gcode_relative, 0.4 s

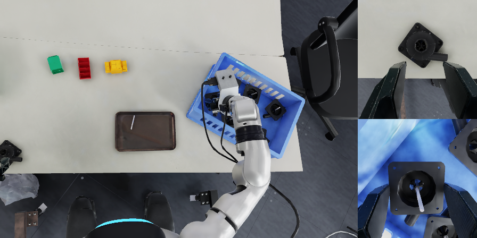R 360 -276 52, 35 6 -93, 18 -98 0, 53. L 210 304 68, 42 -3 -91, -4 -100 2, 39. Camera 141 3 860, 20 -19 -96, -6 -98 18

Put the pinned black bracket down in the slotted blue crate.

T1 G91 G1 X0.5 Y0.7 Z-1.3 A0.0 B0.0 C0.0 S11.7
T2 G91 G1 X-0.3 Y-0.1 Z0.0 A0.0 B0.0 C0.0 S40.5
